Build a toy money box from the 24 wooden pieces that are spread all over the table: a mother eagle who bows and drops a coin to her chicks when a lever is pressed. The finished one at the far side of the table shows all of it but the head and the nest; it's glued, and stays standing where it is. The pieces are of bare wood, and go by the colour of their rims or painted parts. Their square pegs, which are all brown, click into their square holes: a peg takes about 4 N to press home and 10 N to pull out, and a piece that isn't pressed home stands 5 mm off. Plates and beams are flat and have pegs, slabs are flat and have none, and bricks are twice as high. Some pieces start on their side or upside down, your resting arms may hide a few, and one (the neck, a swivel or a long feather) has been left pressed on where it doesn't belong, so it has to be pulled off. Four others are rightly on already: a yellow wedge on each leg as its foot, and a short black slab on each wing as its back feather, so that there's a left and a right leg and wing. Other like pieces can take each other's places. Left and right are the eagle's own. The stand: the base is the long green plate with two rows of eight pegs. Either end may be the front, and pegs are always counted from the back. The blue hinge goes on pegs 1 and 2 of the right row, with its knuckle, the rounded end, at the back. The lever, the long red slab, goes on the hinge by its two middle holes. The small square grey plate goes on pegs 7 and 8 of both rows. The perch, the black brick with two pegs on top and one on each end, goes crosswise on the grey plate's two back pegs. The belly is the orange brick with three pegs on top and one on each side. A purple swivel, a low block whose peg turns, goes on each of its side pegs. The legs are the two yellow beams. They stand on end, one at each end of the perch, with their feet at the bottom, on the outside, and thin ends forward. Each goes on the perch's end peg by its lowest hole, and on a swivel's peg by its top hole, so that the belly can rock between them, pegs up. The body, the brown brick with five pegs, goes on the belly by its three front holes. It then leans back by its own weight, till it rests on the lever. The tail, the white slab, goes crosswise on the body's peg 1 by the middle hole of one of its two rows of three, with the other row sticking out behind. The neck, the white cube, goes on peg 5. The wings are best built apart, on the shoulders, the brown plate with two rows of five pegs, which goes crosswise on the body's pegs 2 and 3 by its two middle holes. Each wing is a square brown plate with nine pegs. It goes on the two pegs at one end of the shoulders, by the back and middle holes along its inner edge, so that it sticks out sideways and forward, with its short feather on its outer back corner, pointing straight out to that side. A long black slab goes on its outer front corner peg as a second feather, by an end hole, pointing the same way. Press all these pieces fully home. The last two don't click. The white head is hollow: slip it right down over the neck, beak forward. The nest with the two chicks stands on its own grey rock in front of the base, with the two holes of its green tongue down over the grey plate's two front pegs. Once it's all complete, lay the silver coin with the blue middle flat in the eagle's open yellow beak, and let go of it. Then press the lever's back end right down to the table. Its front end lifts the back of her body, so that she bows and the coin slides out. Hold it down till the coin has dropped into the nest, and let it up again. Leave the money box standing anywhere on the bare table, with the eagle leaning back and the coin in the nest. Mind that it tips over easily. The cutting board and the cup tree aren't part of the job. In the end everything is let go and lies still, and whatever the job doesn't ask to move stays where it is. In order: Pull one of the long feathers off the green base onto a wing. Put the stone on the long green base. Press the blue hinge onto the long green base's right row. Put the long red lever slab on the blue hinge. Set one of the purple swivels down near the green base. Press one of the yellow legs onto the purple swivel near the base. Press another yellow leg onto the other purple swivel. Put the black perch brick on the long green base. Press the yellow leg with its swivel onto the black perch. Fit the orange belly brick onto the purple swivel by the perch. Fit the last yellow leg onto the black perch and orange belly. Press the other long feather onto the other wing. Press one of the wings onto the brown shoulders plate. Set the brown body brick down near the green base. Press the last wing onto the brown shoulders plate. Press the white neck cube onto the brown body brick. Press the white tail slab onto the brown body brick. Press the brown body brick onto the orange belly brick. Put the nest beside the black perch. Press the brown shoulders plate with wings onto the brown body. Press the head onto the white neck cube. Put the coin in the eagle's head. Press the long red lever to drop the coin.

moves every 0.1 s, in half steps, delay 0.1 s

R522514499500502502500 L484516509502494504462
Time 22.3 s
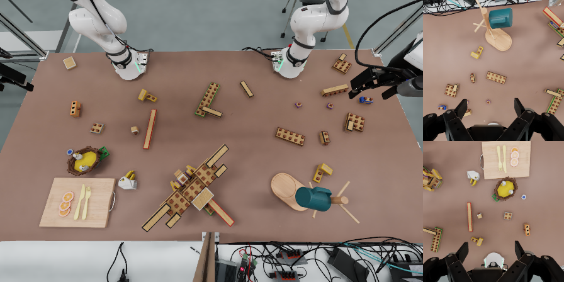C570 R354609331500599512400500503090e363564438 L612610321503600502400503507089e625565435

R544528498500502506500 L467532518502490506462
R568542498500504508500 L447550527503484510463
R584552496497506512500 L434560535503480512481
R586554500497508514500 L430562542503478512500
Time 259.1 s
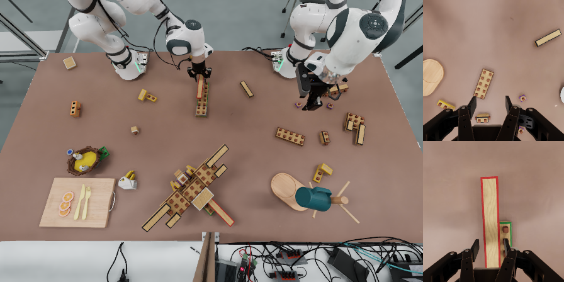C570 R483720429502600499600498493053e396573430 L600666353500600500502500600059e627563465

R500492498
R498488500
R496478500
R494466502
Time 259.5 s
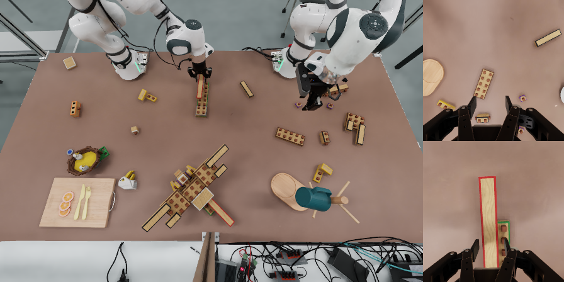C570 R483719429502600499600498492053e396573430 L600666353500600500502500600059e627563464

R492452500
R490438497
R488430495
R486424495
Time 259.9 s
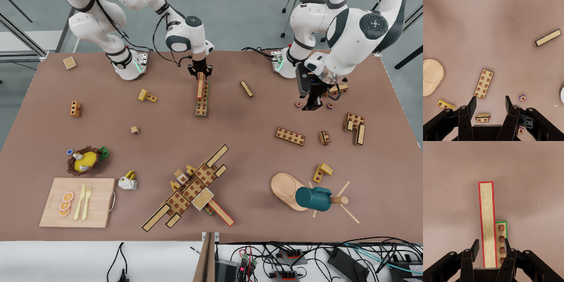C570 R484714429503600501600497492053e393571433 L600666353500600500502500600059e627563464

R484442495
R484462495
R484482497
R482494501
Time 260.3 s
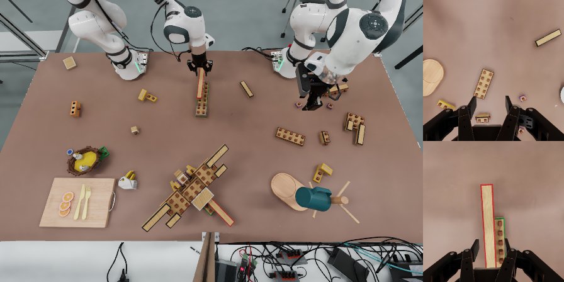C570 R485706429503600500600497492053e390568439 L600666353500600500502500600059e627563464

R482500501
R484500501
R486500499
R490498499
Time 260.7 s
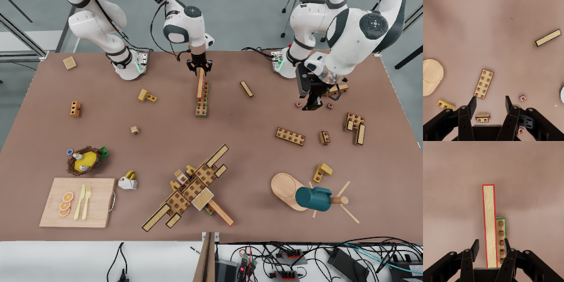C570 R484706429502600500600498492053e389568440 L600666353500600500502500600059e627563464

R492496500
R496496500
R498496500
hold
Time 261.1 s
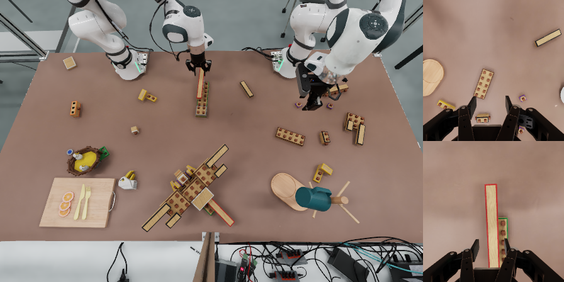C570 R482706429501600499600499493053e389567441 L600666353500600500502500600059e627563464

hold
hold
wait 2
R489488489500510502507 L511514511502484500500
R477474477500520504507 L521526519504468502500
